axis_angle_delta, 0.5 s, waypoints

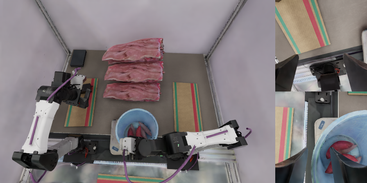R -22 -8 220, 2 81 -59, 100 3 7, 45. L 208 288 217, 41 -10 -91, -25 -97 -1, 91. Camera -110 -48 968, 47 2 -88, 4 -100 0

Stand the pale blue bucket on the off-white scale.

right position: 0.4 -3.4 3.0; rotation: -0.96 -0.20 -0.22 3.8; gripper: 4.7
left gripper: 9.1
